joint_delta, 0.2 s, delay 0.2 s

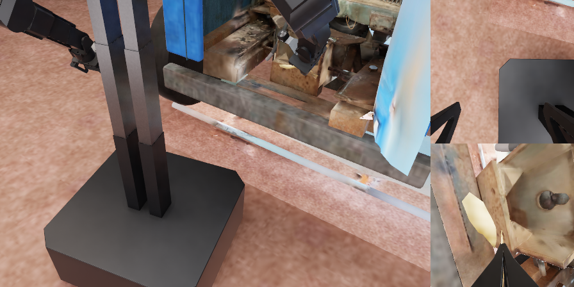R joints 45 48 -9 -93 19 17 -7, 290 -451 -42, 64 17 -75, 74 -39 54, 0. L joints -39 -10 4 89 10 -4 -28, 197 282 -178, 38 1 -92, 1 -100 0, 99. Torso joints 24. Base. Camera -837 -609 561, 71 29 -64, 37 -93 0

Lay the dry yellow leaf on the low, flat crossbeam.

R408466575601559473455500 B500500500
